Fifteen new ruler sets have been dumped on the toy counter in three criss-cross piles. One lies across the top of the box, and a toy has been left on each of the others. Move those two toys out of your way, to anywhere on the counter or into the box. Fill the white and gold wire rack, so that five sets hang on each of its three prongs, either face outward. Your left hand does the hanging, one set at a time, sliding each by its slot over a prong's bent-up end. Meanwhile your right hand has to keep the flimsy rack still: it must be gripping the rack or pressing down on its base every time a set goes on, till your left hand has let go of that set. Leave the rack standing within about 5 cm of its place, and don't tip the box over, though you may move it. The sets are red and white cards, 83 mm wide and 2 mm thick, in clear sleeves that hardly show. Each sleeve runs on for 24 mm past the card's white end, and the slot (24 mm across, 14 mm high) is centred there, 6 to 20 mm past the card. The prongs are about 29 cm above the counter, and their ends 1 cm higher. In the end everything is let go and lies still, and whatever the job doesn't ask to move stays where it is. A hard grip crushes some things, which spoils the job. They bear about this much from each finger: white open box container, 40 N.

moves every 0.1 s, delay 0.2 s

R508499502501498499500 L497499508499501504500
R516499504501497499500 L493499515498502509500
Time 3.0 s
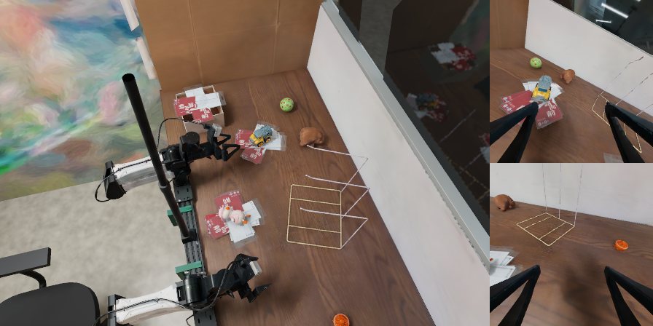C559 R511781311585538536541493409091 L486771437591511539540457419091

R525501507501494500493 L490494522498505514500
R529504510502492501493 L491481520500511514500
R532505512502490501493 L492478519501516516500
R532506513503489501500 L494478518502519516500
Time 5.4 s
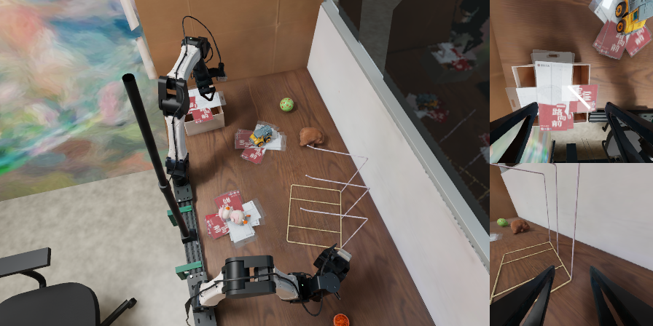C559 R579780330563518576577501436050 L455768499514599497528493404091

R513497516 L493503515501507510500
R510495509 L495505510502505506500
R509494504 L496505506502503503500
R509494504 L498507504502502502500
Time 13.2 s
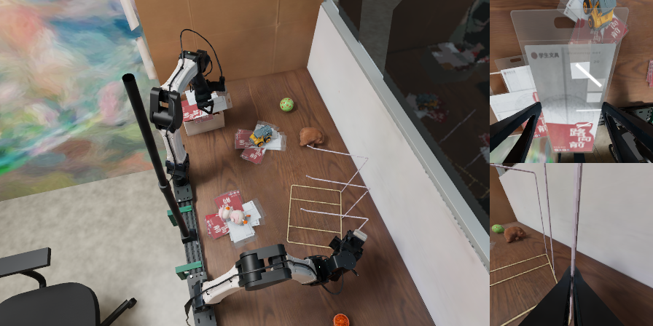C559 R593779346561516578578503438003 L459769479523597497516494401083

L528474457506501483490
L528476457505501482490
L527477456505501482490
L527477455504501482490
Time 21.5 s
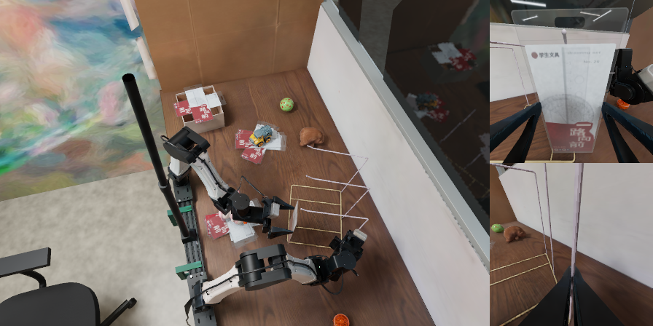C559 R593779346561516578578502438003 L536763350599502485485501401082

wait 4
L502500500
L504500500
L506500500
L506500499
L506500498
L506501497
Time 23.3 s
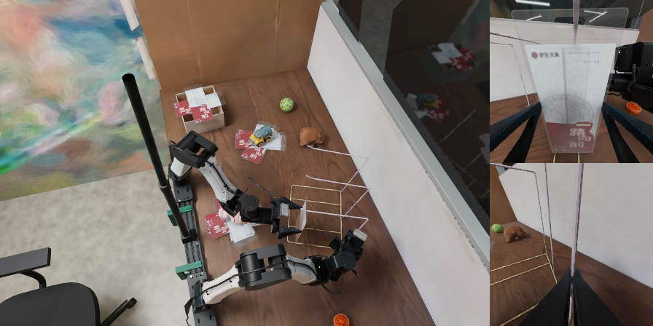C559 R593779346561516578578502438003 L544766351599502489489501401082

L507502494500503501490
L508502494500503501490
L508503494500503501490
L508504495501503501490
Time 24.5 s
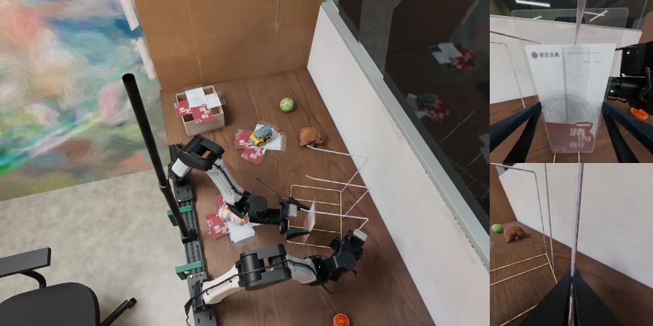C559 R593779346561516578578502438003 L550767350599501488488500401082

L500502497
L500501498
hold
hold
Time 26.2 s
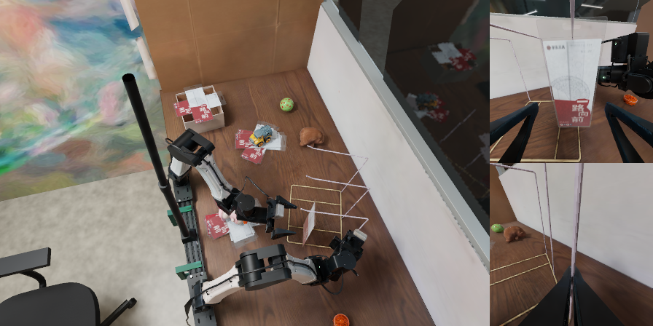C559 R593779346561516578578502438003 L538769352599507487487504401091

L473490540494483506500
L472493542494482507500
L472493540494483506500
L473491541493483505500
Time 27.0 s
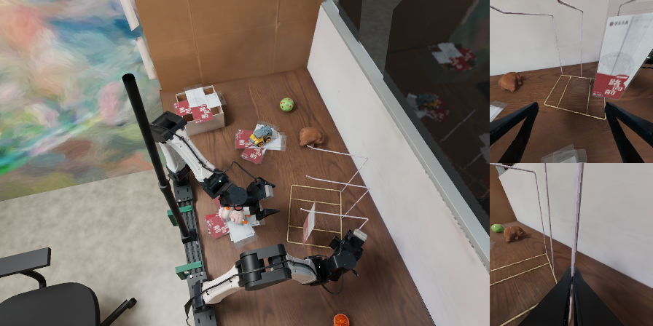C559 R593779346561516578578502438003 L521770375592534517515508402091

L479488543490481502500
L481484542489480500500
L482482542489481499500
L482484541489481499500
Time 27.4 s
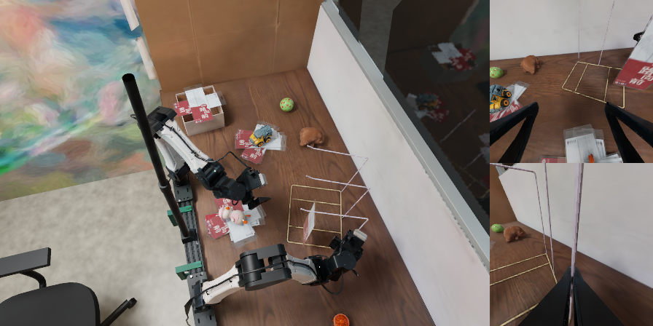C559 R593779346561516578578502438003 L513771388583547531529510405091

L481485541489481499500
L481487539489482499500
L480488538489483500500
L480489538489484500500
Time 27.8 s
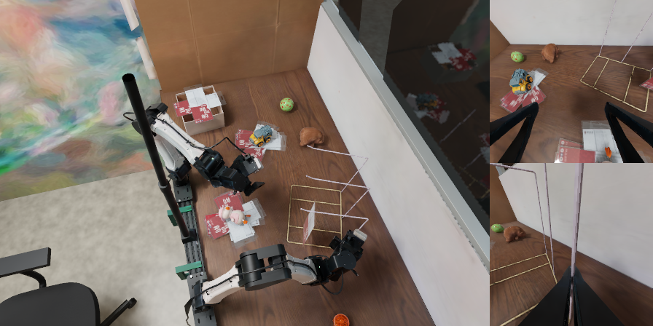C559 R593779346561516578578502438003 L506770402572554543546509412091

L480490537489484500500
L480492536490485501500
L480494536490485501500
L479494536490486501500
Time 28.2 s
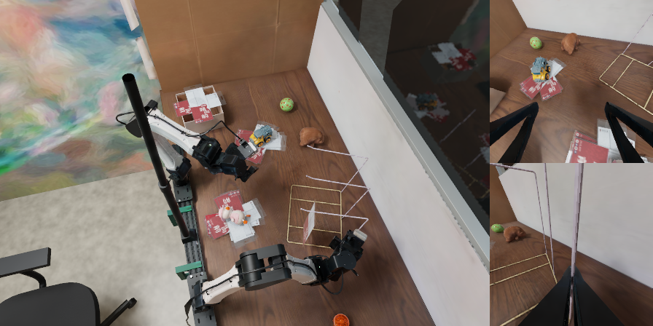C559 R593779346561516578578502438003 L498769416559563550561507421091

L479494535490486502500
L479495535491487502500
L479496534491488502500
L478496534492489503500
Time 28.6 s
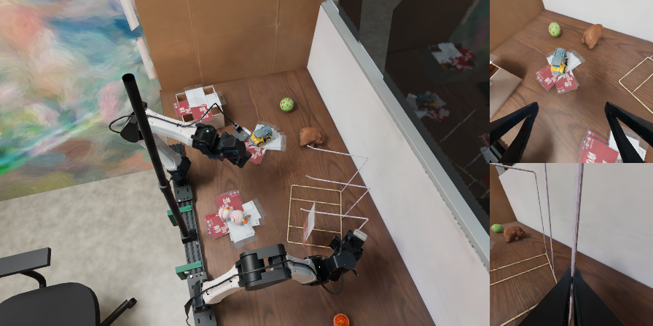C559 R593779346561516578578502438003 L491768429546571554574503433091

L478496533492490503500
L479496533492490503500
L479497533491491503500
L479497533491491503500
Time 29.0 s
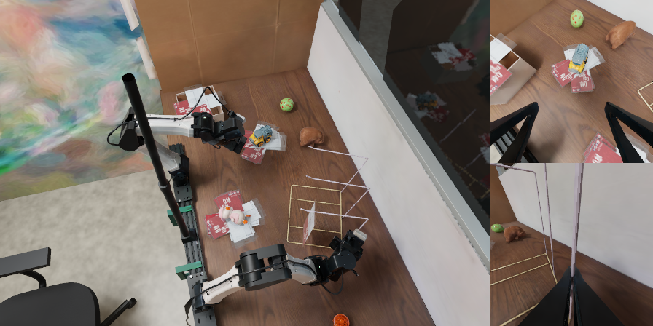C559 R593779346561516578578502438003 L484768440534577553583502444091

L480499532491491504500
L480502531491492504500
L481502532491492503500
L480501532491492503500
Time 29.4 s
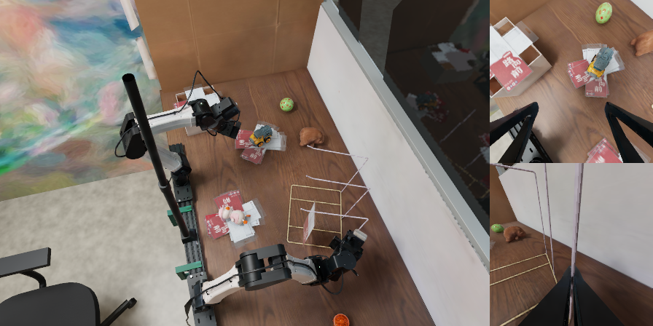C559 R593779346561516578578502438003 L476768455521585549592500460091

L481501532491491503500
L481501532491491502500
L480501533491490501500
L480501533491490501500
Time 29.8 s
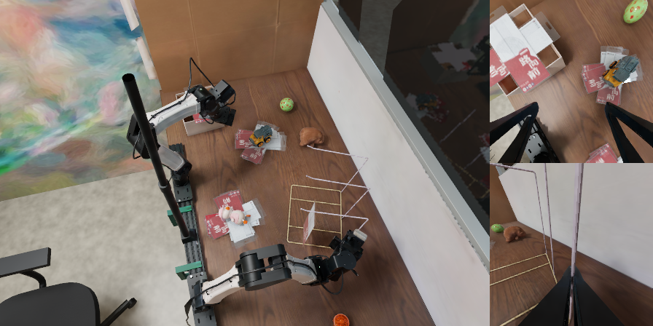C559 R593779346561516578578502438003 L468769467511591541597501474091

L480502533490490501500
L481502534490490500500
L481502533491489500500
L481503533491489500500
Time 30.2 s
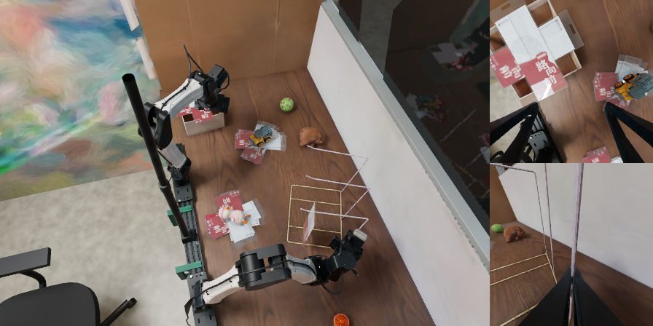C559 R593779346561516578578502438003 L462770478504595532599500487091

L480504533491488499500
L481504532491488499500
L481506531491487499500
L480507532491486498500
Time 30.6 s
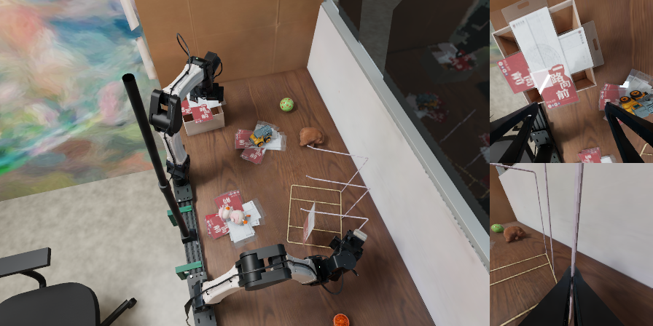C559 R593779346561516578578502438003 L455771490499598521600500501091

L482507529492487498500
L482508528491486498500
L485508525492486497500
L486509524493486497500
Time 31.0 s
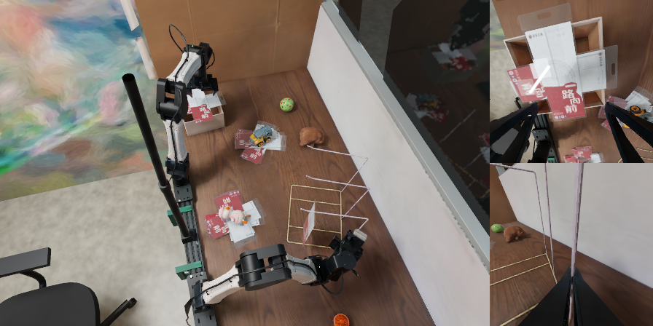C559 R593779346561516578578502438003 L448774502498600508599501516091

L489507516494489498500
L493509510497492498500
L495511505499494499500
L496512502499495499500
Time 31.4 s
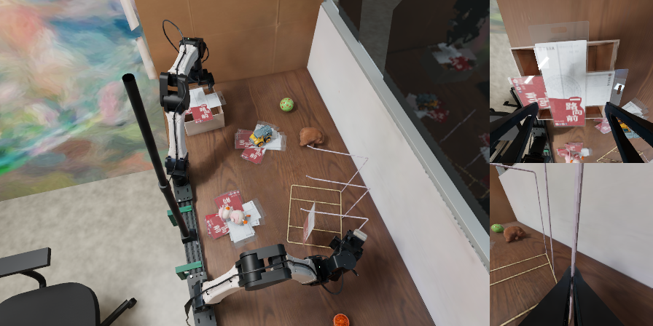C559 R593779346561516578578502438003 L444776508499600501597500526091

L495514500498496500500
L495517498496496500500
L495518496495497501500
L495518496496497501500
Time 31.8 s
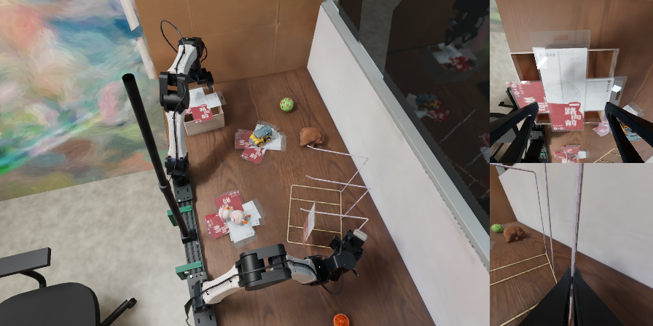C559 R593779346561516578578502438003 L443777510501600502596499529091

L495518497496497501500
L495514496497497501500
L496512495497497501500
L497510494497497501500
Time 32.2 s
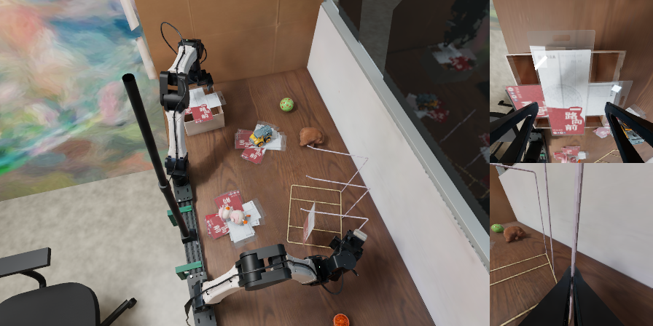C559 R593779346561516578578502438003 L442781511501600501595499530091

L497508495497497501500
L497508495497498501500
L497508495497498501500
L497508495497498501500
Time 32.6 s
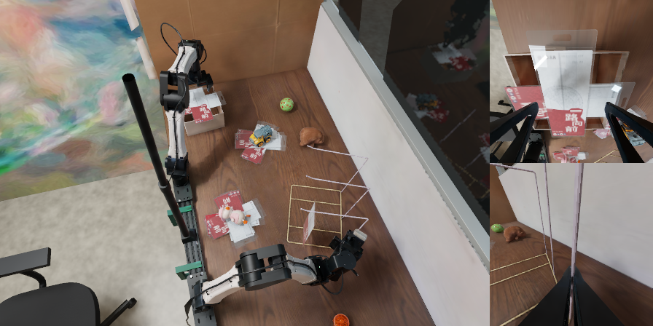C559 R593779346561516578578502438003 L442781511501600500595499530091

L498505497
L499502499
hold
hold
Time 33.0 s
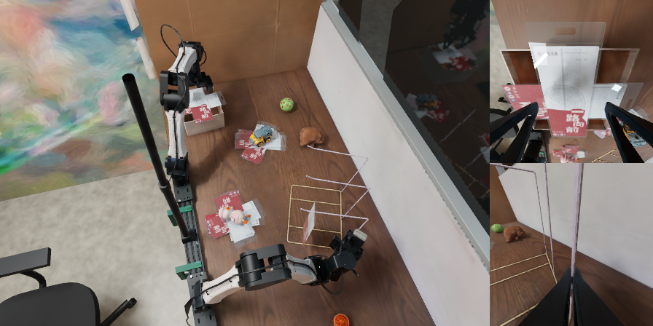C559 R593779346561516578578502438003 L442783509500600498595500532091

hold
L498504498
L496508497500502500500
L495510496
L496507497
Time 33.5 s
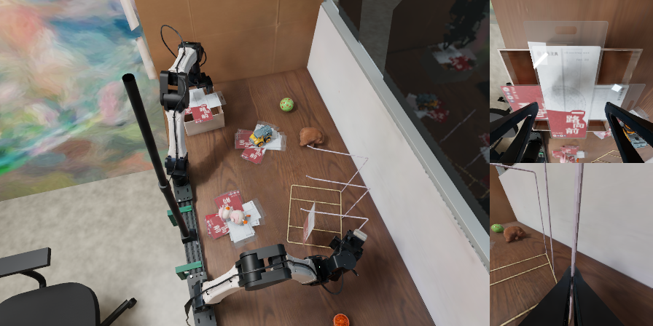C559 R593779346561516578578502438003 L441785509500600497595501532091

L498502498502503499500
L499499499503503499500
L500498499503503499500
L500499499502502500500
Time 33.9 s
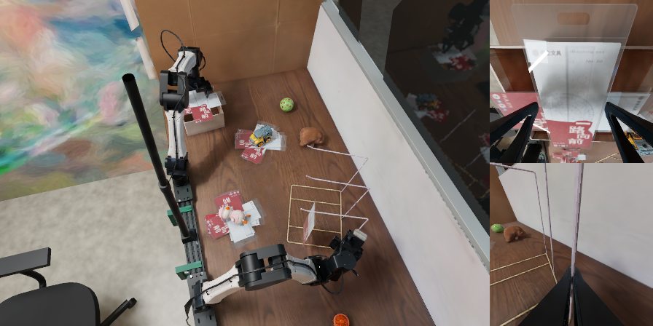C559 R593779346561516578578502438003 L440789508501600496595500532091

L500501499
L500504499
L500504498
L500504498
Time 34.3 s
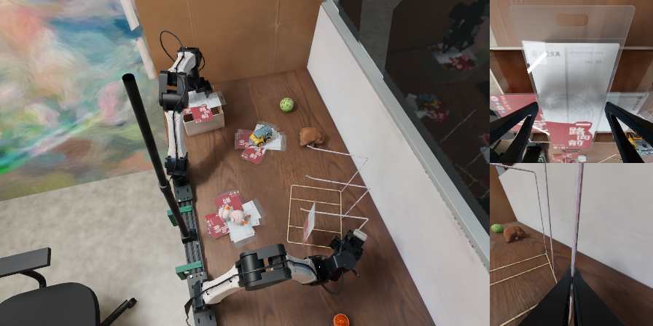C559 R593779346561516578578502438003 L440790508501600498595499532091

L500504498
L500504498
L500504498
L500504498
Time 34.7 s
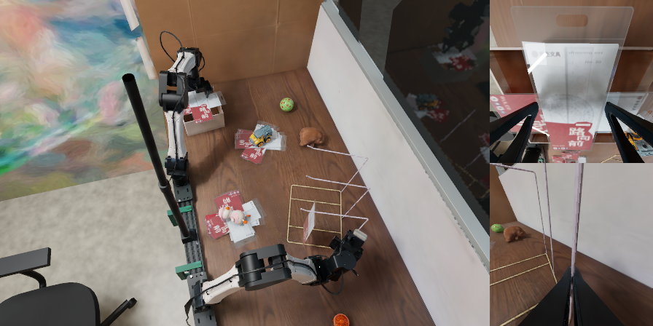C559 R593779346561516578578502438003 L440790508501600498595499532091

L500504498
L500504498
L500504498
L500504498
L500504498
L500504498
L500504498
L500504498
L500504498500502501483
L500504498500502501483
L500504497499502501491
L500503497499502500491
L501495497499502500491
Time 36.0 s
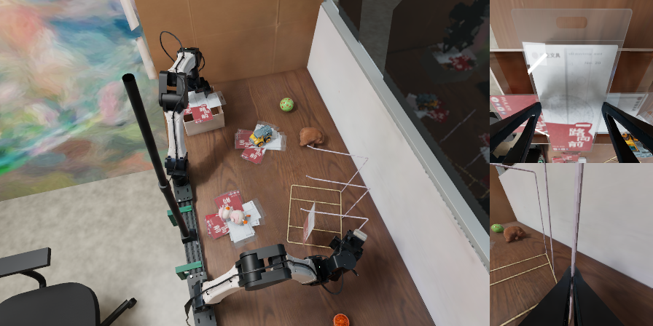C559 R593779346561516578578502438003 L440790509501600499595499532083

L501487497
L501475498
L502463501502503500490
L509459499508508501490
L516462489512513501490
L520461477514516502490
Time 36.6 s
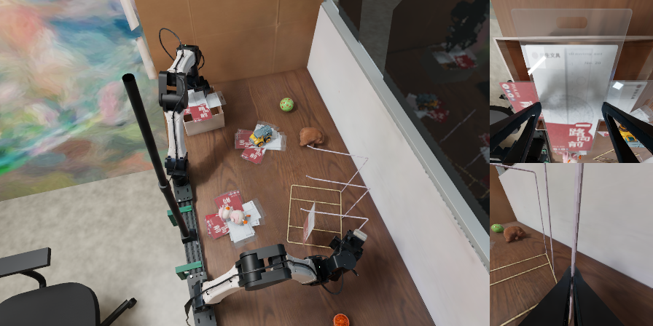C559 R593779346561516578578502438003 L440784506501600495595501531083

L524457472516518502490
L523461471516518502490
L522467470515518502490
L522472468514517502490
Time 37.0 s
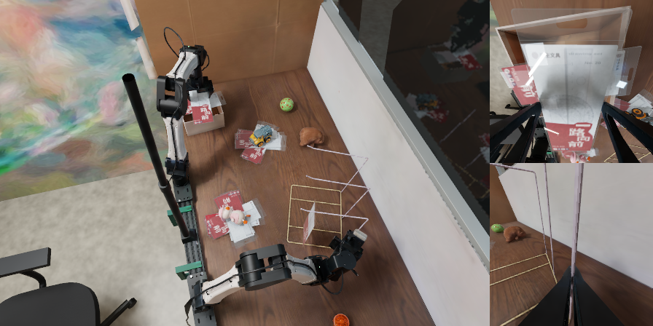C559 R593779346561516578578502438003 L446778499500600504598499518083

L522473467514517501490
L521473467514516501490
L521474468515516500490
L522477468515516500490
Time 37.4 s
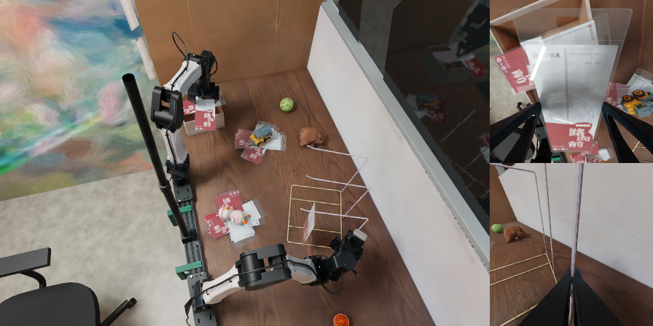C559 R593779346561516578578502438003 L454772486502599516600499498083

L522478467515515499490
L521479467514514499490
L521480467514513498490
L520481467514512497490
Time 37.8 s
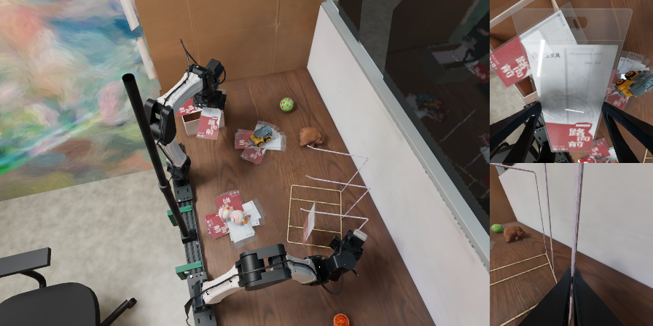C559 R593779346561516578578502438003 L462768474507596527598499480083

L520482467514512496490
L520482468514511496490
L520483468514510495490
L519484469513510494490
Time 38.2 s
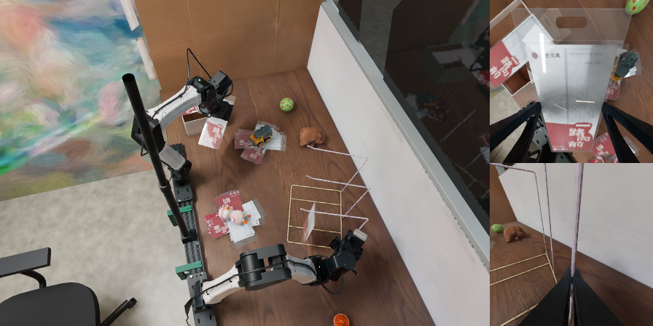C559 R593779346561516578578502438003 L471765462515592536593499463083

L519484469513509494490
L519483469513509493490
L519484469513508492490
L518484470513508491490
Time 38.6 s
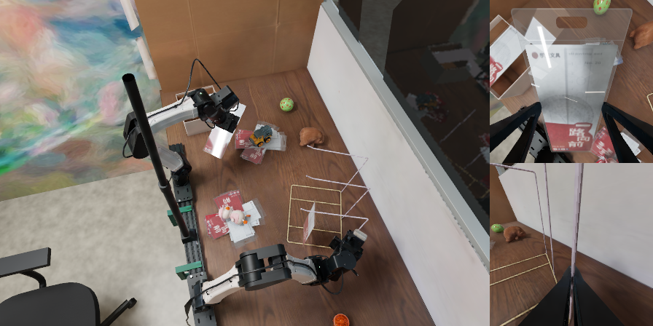C559 R593779346561516578578502438003 L478764452524588541586500450083

L518484471512507491490
L518484471512507491490
L518484471512507490490
L518484472511508489490
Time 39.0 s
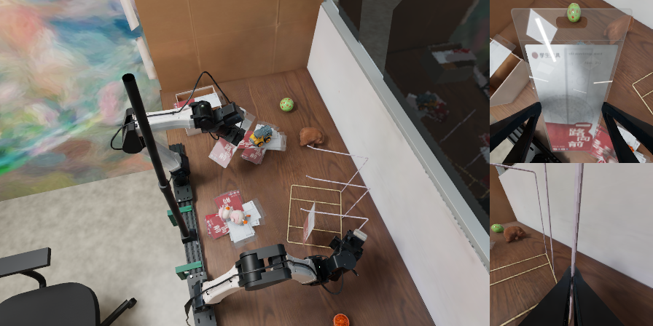C559 R593779346561516578578502438003 L486762439535582545578501437083

L518485472511508488490
L518485471510508488490
L518486471510508489490
L519487471510508489490
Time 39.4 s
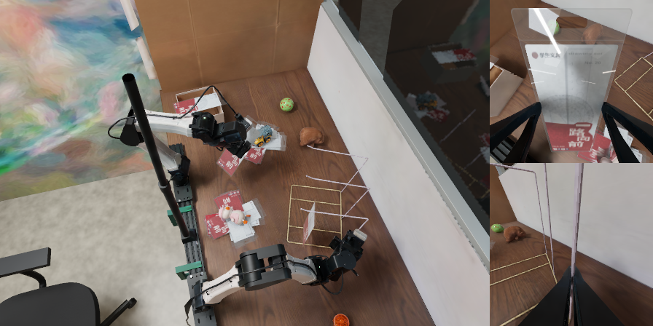C559 R593779346561516578578502438003 L494761426551573545567500425083

L519489470510509489490
L518490470509509489490
L518489470509509489490
L518490469509510490490
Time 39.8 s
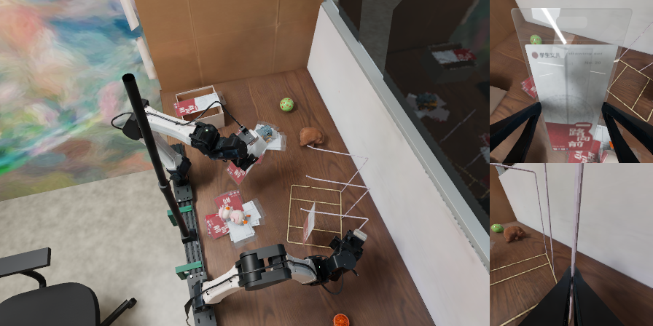C559 R593779346561516578578502438003 L502760413565564542556498417083

L517491468510511490490
L516492468510512490490
L515493467511512490490
L514494467511512490490
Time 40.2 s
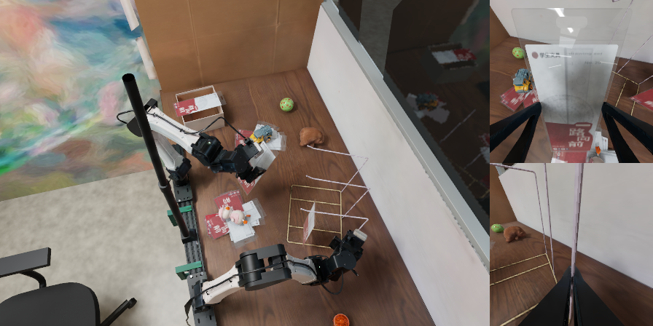C559 R593779346561516578578502438003 L509759402576554536546496411083

L513495466511512491490
L512496466510512491490
L512497465510513490490
L511499464510513490490
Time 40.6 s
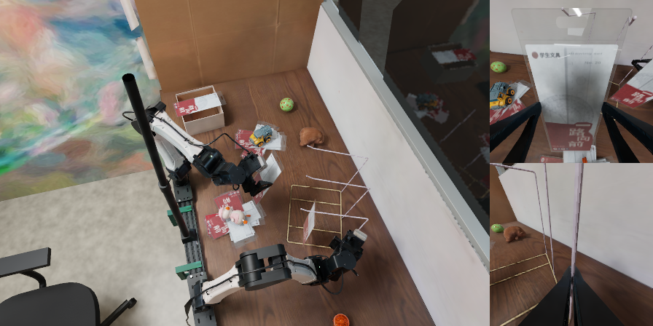C559 R593779346561516578578502438003 L516759390587542527532495405083

L510501463510513490490
L510502462510514490490
L509503461510514490490
L509504459509515490490
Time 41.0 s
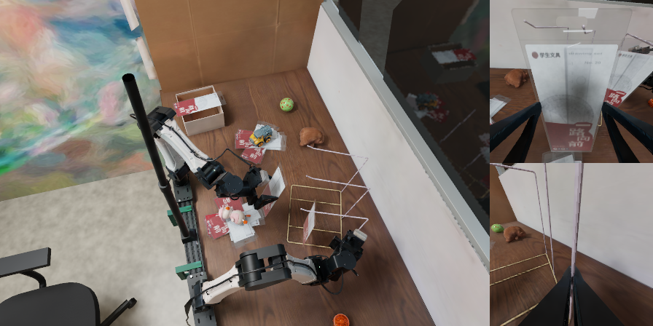C559 R593779346561516578578502438003 L521760377595527515517494402083

L509505458508516491490
L505504468508513494490
L504502471507512495490
L504498471504511493490
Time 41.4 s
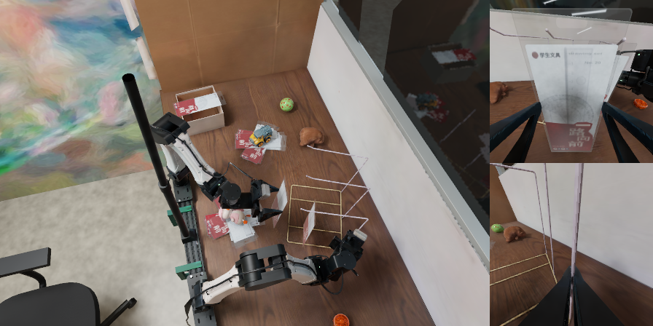C559 R593779346561516578578502438003 L526762366599514504504496400083

L505498471503511493490
L504500473504511495490
L502497479503509496490
L503493482502507496490
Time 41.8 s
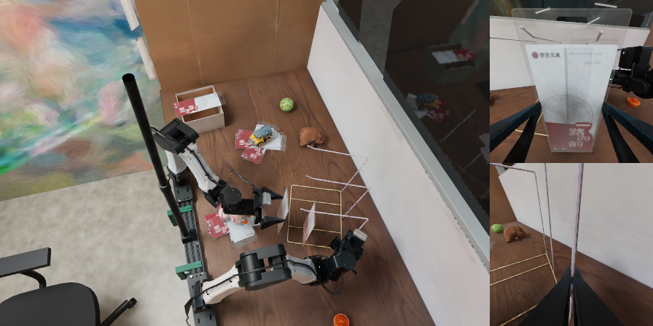C559 R593779346561516578578502438003 L529765359600507495495499400083

L504491485501506496490
L506490486501505496490
L508488485500505496490
L509486485499504496490
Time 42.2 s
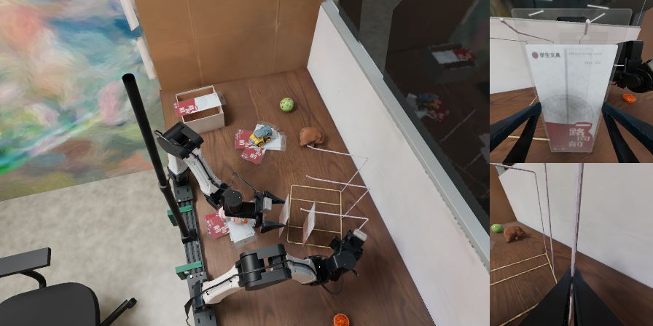C559 R593779346561516578578502438003 L529767356599506490490501401083

L510482485498504495490
L509480488498503495490
L507480491498502495490
L506481493498502495490
